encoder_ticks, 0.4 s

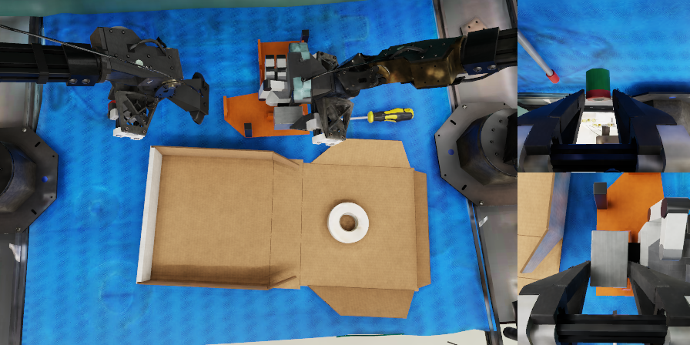R joints -17 -1 44 35 19 -48, 80 -91 69, -1 55 -83, 100 1 -1, 34. L joints 16 15 23 13 90 14, 117 239 72, 5 63 -77, -100 5 -3, 22. Camera -170 -7 771, 20 -1 -98, -6 -100 0
1850,2033,2543,2441,2260,1501,34,2235,2214,2308,2195,3070,2209,22

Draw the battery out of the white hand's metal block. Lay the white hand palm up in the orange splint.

1857,2045,2541,2439,2255,1500,0,2230,2239,2310,2201,3042,2197,0
